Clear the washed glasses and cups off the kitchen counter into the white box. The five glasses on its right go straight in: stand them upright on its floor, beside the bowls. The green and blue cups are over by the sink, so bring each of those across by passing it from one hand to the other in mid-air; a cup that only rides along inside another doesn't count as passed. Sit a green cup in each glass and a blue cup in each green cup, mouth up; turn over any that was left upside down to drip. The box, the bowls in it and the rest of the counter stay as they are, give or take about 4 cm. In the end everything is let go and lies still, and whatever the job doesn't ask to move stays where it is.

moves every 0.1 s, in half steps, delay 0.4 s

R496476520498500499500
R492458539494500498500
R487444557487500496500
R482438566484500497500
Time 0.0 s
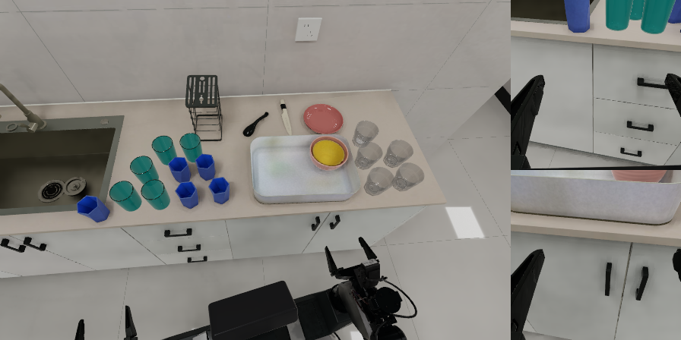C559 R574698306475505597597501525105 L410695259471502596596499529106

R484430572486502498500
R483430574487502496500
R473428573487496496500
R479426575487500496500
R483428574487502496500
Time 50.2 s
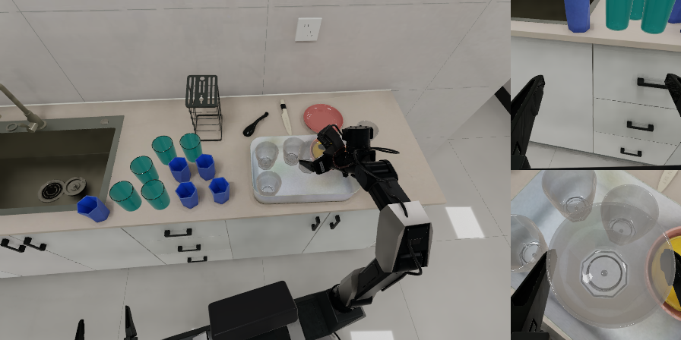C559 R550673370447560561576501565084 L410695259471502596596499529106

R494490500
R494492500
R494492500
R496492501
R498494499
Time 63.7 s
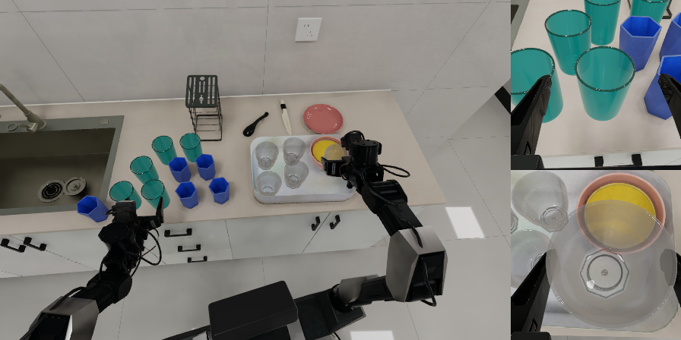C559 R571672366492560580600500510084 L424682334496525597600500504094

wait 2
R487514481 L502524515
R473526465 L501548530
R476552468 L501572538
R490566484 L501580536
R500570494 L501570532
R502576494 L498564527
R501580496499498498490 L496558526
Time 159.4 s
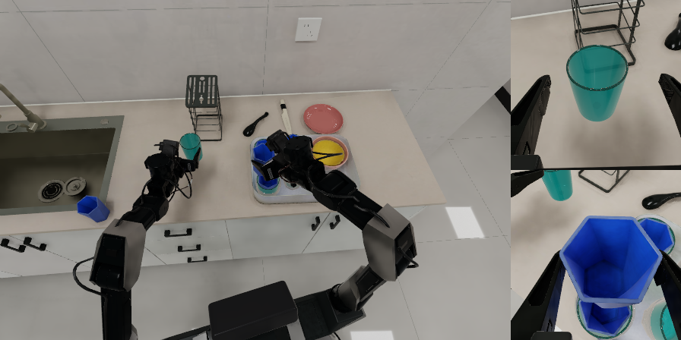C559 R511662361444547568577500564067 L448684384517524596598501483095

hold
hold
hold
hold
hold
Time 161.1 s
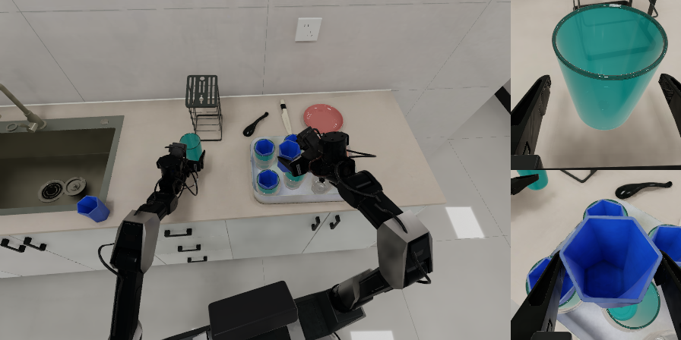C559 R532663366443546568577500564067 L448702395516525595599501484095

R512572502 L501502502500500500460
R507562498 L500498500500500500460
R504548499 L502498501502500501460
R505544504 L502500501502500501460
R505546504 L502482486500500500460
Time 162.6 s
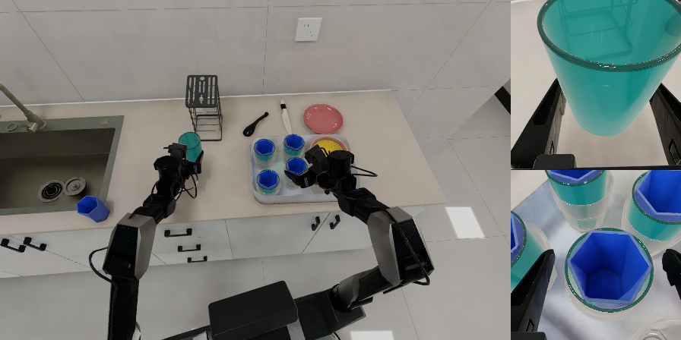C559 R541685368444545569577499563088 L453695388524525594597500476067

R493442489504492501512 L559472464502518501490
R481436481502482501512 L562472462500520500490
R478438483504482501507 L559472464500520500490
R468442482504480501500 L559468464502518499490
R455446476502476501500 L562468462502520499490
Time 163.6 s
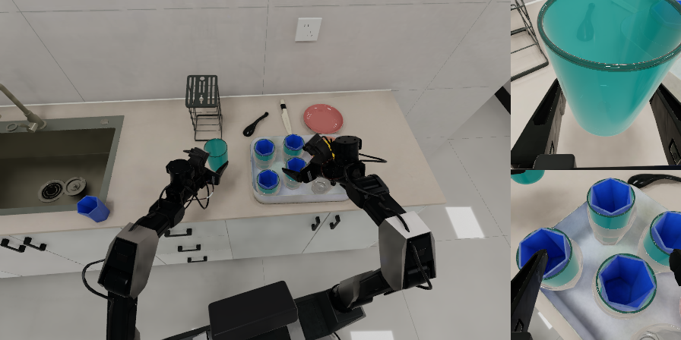C559 R535668362433546558565499576099 L478684372551525582585499448067

R450462478500476500500 L559466464502518499490
R451464481500478500500 L557466465502518499490
R471480487500486500500 L536474478504512499490
R476484490500488500500 L528478484504510499490
R474484488498488499500 L529482482502510499490
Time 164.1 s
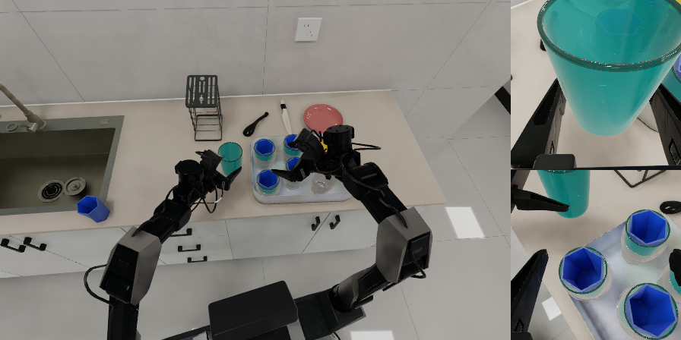C559 R524659357423546544549499587099 L491679364562526574577499436067

R473482487500488500500 L533482481502510499490
R478486489500490500500 L529484482502508501490
R482488490500492500500 L523484486502508501490
R485490493500492500500 L521486487502506499490
R485490493500492500500 L520488489502506499490
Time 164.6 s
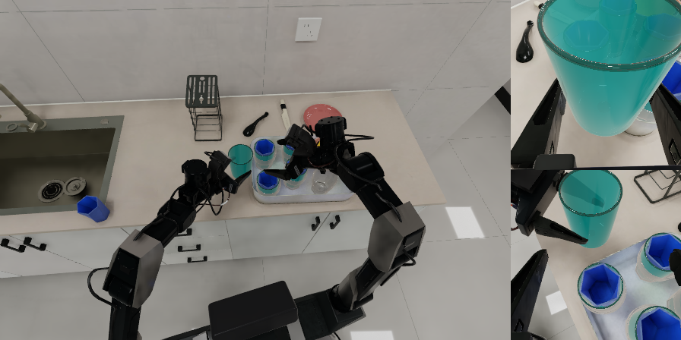C559 R517654354418546534538499592099 L498675360568526568571499429067

R485492493500494500500 L521488487502506499490
R484490491500494500500 L521488487502506499490
R488494492 L516490488
R493496496 L512492493
R497500497 L508494494
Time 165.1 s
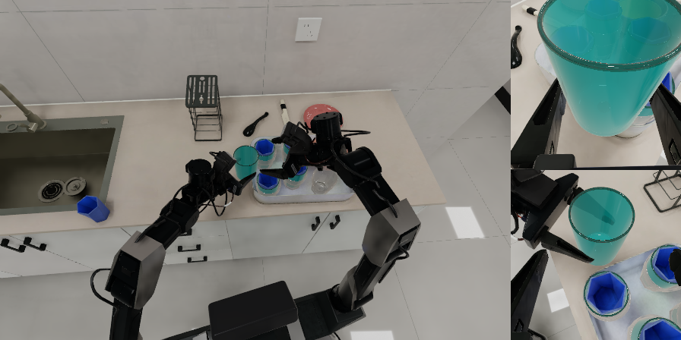C559 R514651352416546530533499594099 L502673357571526566568499427067

R497500497 L507494496
R497500495 L508494494
R497500495 L508494494
L506494495
L502496499
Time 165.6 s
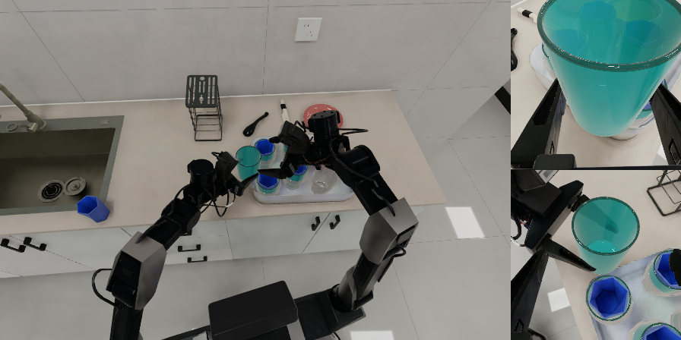C559 R512650352416546528531499595099 L503672357572525565567499426067

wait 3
R477514508
R454528515
R445540516
R447550517
R462544514498498499489
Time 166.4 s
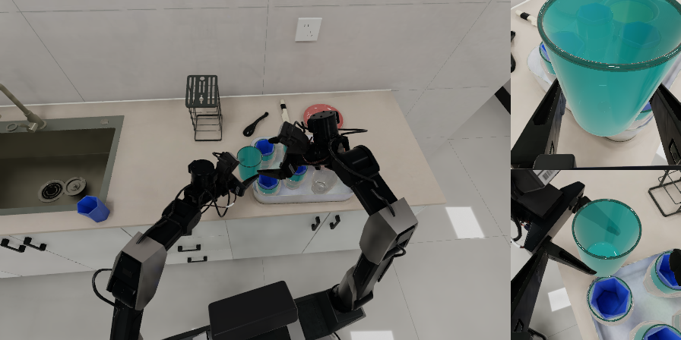C559 R511650352416546528531499595099 L504672356573525564566500425067

R474540509498498499489
R490524505498500499460
R495512503500500500460
R498502501500500500460
R496502499498500499460
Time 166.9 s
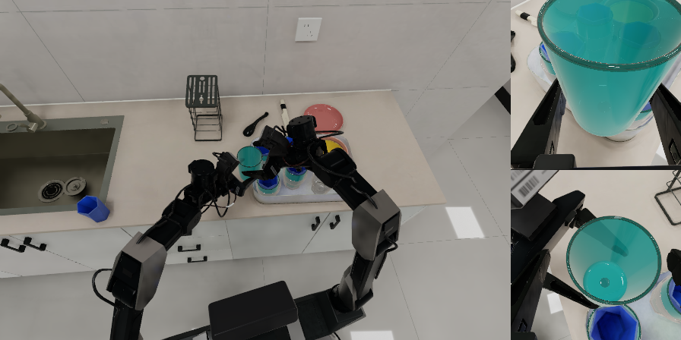C559 R501658355415546527529499596093 L504672356573525564566500425067

R496500499500500500460
R494502498500500500460
R494502498 L500500500500500500529
R494502498 L500498500500500500529
R496502499 L500500500500500500525
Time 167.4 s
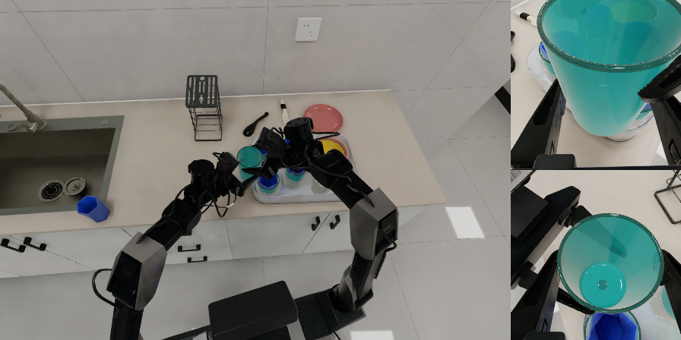C559 R500660356416546528530498595072 L504672356573525564566500425067

L500504500498500501506
R503498503 L500506500
R503498503
L498504499
L479498481
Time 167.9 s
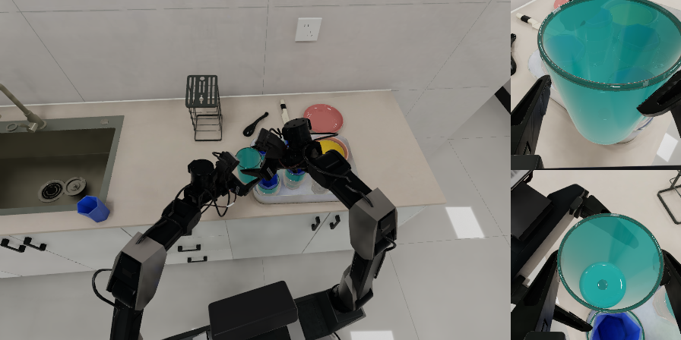C559 R499661355416547527530499595072 L504671356573524564566500425095

L457490464
R506494506 L438486458500492500500
R513490512 L425484466502482499500
R517486514 L426496469500480500500
R520490517500506500490 L425506473498480501500
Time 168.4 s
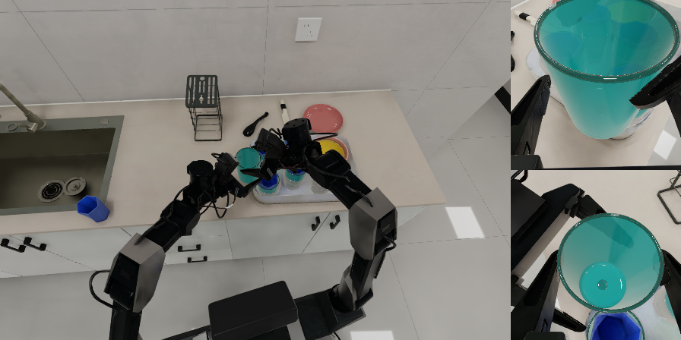C559 R499661355416547527530499595072 L503671353573525563565500424095

R521492513500512500490 L420510480498478501500
R522492511500516500490 L418510481500478500500
R523490507500516500490 L417510483500478500500
R524486503502516501490 L417514485500478500500
R524488503502516501490 L416514487500476500500
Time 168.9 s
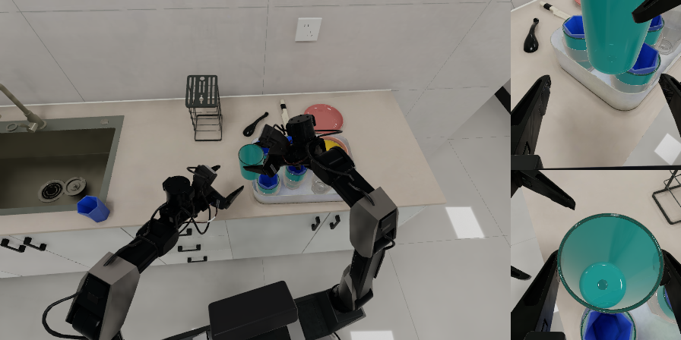C559 R502659357416547528531499595072 L487669345565524572574500433095

R525490501502514501490 L416516487498476501500
R525492501502514501490 L419514485498478501500
R525492501502516501490 L417512485500478500500
R516494501502510501490 L446508492500486500500
R515494498501508502490 L446510492500484500500
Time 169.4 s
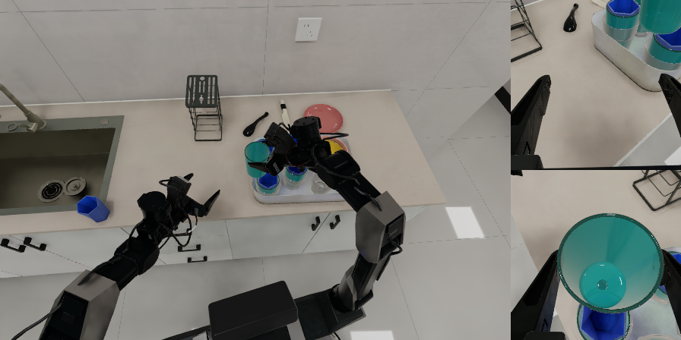C559 R506658359421547539544500590072 L469671341551524583585501448095

R518494501499512502490 L435510488500480500500
R525494501500516500490 L417516485498476499500
R517492499502510501490 L446506492500486500500
R516494496502510501490 L446508492500486500500
R520496498502512501490 L433510488500482500500
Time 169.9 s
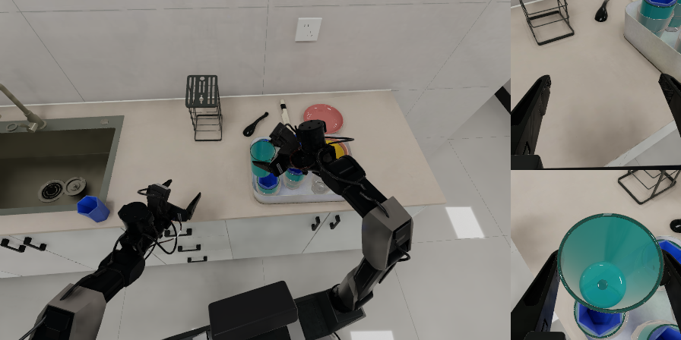C559 R510658360425547547553500585072 L454673338539524589592501460095

R522496496502514501490 L417516483498476499500
R516492496502508501490 L447506490500484500500
R514494496502508501490 L447508490500486500500
R520496498500512500490 L433510488500482500500
R522496496500514500490 L417514483500476500500
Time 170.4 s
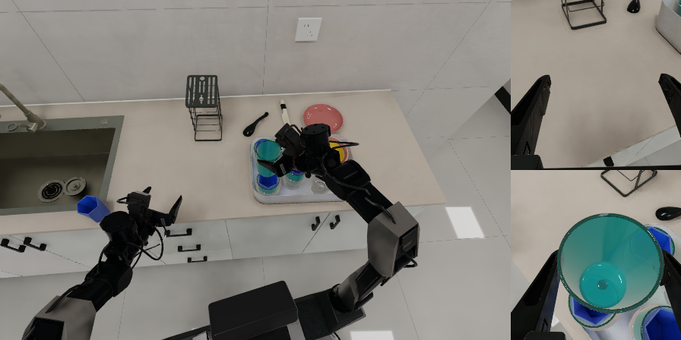C559 R515658360431547555563500578072 L439676335526525593596500473095

R522496496502516501490 L417512483500476500500
R523496494502516501490 L417512483500476500500
R521496494502514501490 L417512483500476500500
R511494493502506501490 L447510488500486500500
R511496493502506501490 L445510487498486499500
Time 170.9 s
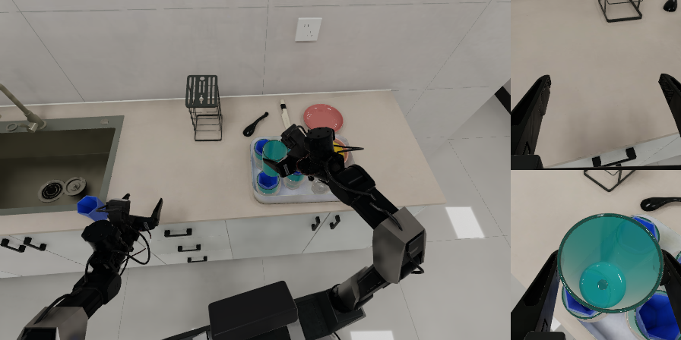C559 R520658361438547563571500570072 L424678332512524596599500488095

R516498495500512500490 L431510485500480500500
R521496494500514500490 L419512484500476500500
R511496493502508501490 L449510489498486499500
R512498493502508501490 L447510488498486499500
R516498495500512500490 L433510486500482500500
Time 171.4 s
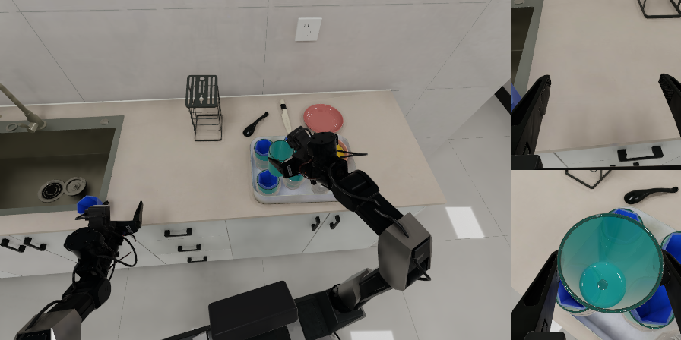C559 R525658361446547569579500562072 L409680329497524597600500503095

R518496495500512500490 L426514483500478500500
R511496493502506501490 L449512489498486499500
R508498494502506501490 L457512489498488499500
R508498494500506500490 L457508489500488500500
R508496494500506500490 L459510490500488500500
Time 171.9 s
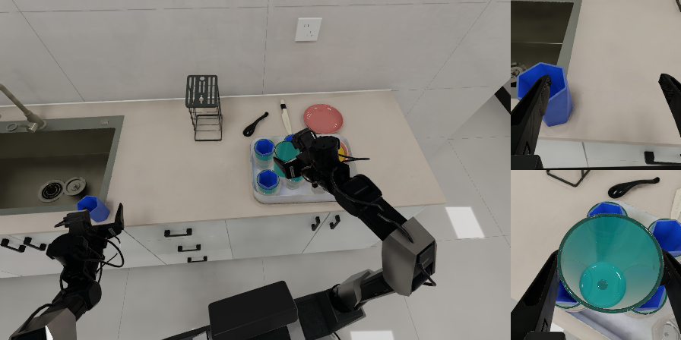C559 R529658361454547575585500553072 L394681326483524596599501517095

R507498496 L467510492498490499500
R506498495500504500490 L473508494498492499500
R506500495 L476506495500494500500
R504498495500502500490 L476504495
R504498495 L479504494500494500500
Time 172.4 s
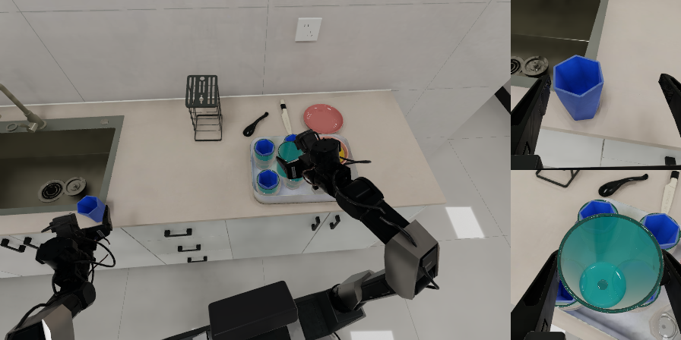C559 R531658360458547578588500548072 L385683324474524594597501526095

R504498495500502500490 L479506494498494499500
R506498495500504500490 L481504494498494499500
R504498495 L485504495
R499498496 L490502497
R499500496 L492502498
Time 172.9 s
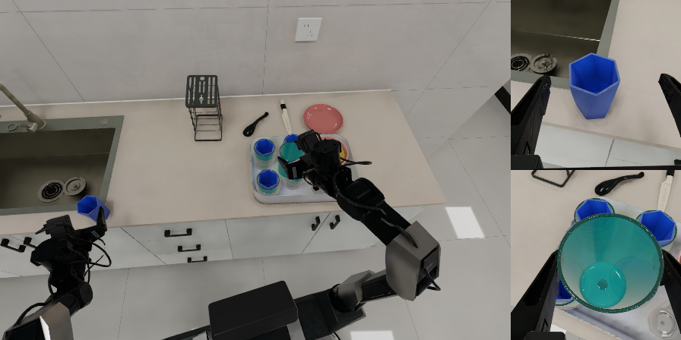C559 R532658360460547579589500545072 L381684323471524593596501530095

L492502498
L494502498
L494502498
L496502499
hold
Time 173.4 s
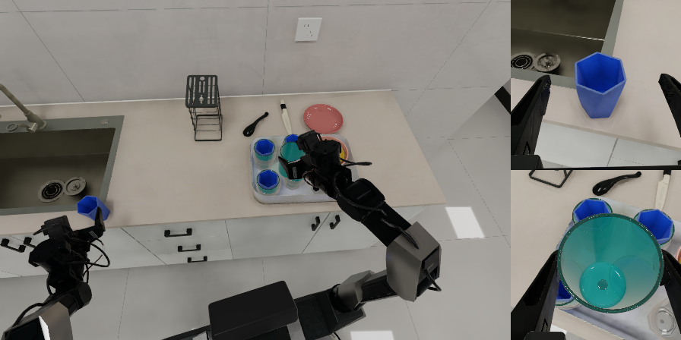C559 R533658360461547579590500544072 L379684323470524592595501531095

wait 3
R527502502 L495524515
R555504504 L491548529
R579502508 L491572537
R585500509 L493576536
R573500508 L496564532
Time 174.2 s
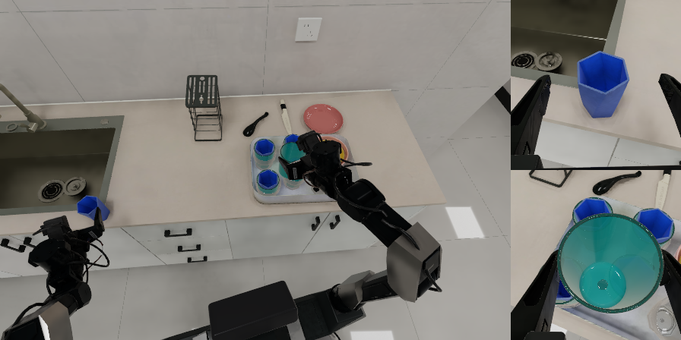C559 R533658359460547579589500545072 L378684323469524592595501532095

R575500508 L500554527
R577502509 L499546525
R577502509 L502538521
R569520507 L501534517500502500480
R567536506 L504528516502502501480
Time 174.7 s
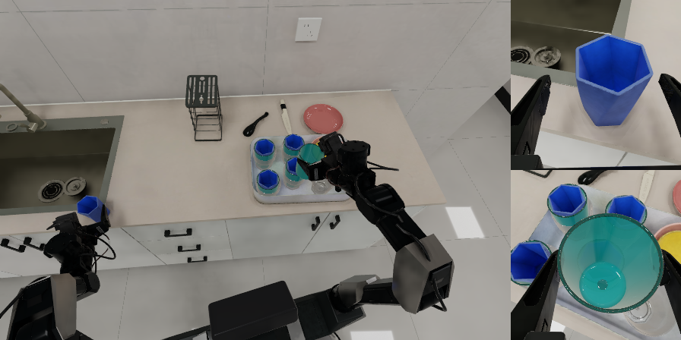C559 R548660360460547578589500546072 L375698331468524592594501533095

R555538506 L503522511500502500489
R534550504 L506514506498502499460
R514564502 L507504504500502500460
R508570500 L505500504500502500460
R504570499 L505498504502502501460
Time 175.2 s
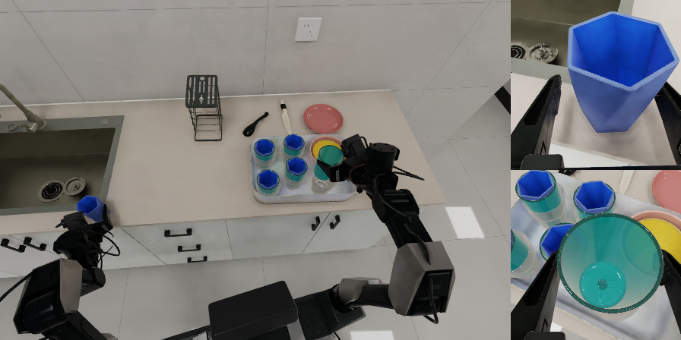C559 R563664361460547579589500546072 L373706335468524592594501533076

R504572501 L506498502502502501460
R504560499 L506498502502502501460
R504550499 L514472502
R503548503 L522444505
R503542503 L543432509504508501490
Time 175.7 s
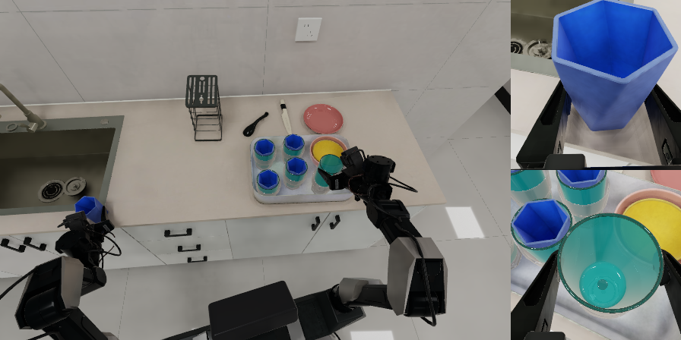C559 R566678362461546580590499545072 L373708335468524592594501533059

R504534501 L559438514506516502490
R504526501 L569456515502518501490
R504518501 L545472510502512501490
R504510501500500500517 L549476511502514501490
R504506501500500500517 L561480512502516501490
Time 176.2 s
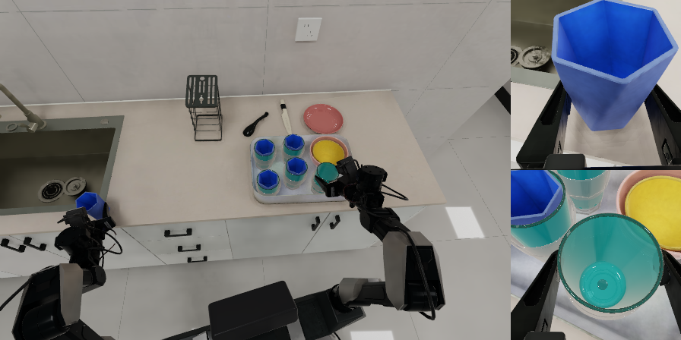C559 R566688362461546580590499544072 L379700336471525593596500530059

R503504503500500500514 L579474516502520501490
R503504503 L555480511502514501490
R503504503 L553480510504514501490
R502504501 L564482511502518501490
L577478513502520501490
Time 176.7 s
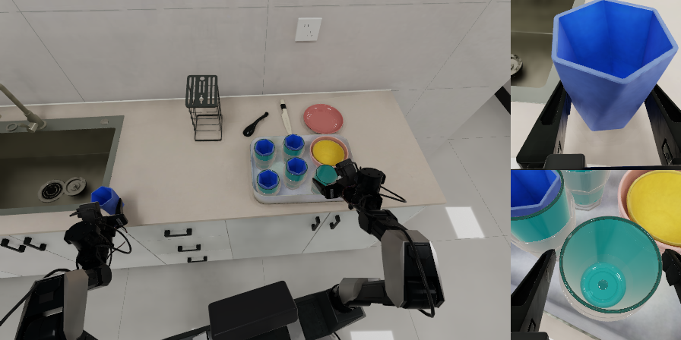C559 R566690361461546580589499545086 L393695338483526595598500518059

L553480510502514501490
R502486499 L555480511502514501490
R502470494 L563480513502516501490
R502454492 L579476514502520501490
R502460494 L553482510502514501490
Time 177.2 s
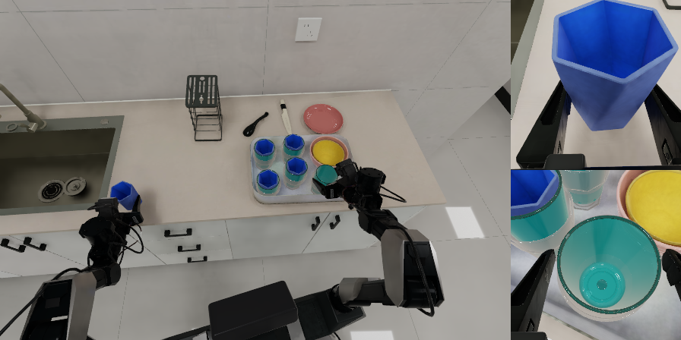C559 R566691362461546580590499545087 L408692341496526597600499504059

R487458494504492501513 L553480510504514501490
R474456490500484500513 L564480511502516501490
R468444490502480499507 L577480513502520501490
R477456493504486501500 L553484510502514501490
R466464494502486501500 L553484510502514501490
